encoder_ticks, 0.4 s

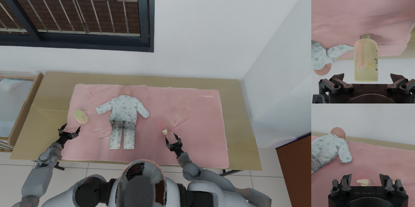R joints -70 26 -28 123 39 7 32, 388 -123 119, 85 40 -34, 43 -90 0, 62. L joints 127 -33 -59 -88 117 17 -22, 418 569 128, 93 -15 -33, 16 99 0, 101. Camera -15 -28 1333, 47 2 -88, 6 -100 2
1257,2349,1730,3451,2494,2128,2416,62,3494,1677,1382,1049,3382,2241,1799,101

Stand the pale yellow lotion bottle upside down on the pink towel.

done
